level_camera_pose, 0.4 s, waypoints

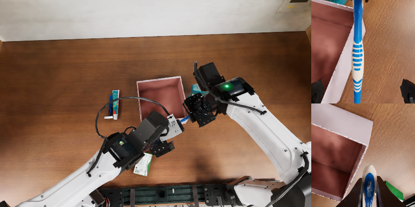R 119 643 206, -29 96 1, 47 15 -87, 13. L 26 648 153, 45 81 38, 47 15 -87, 84. Camera 794, -1 93 37, 100 1 0
R530661302471596501547515413013 L507662288545581538547515413084

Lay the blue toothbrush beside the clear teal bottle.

R534658303472596501547515413000 L491649284548578540547516413095
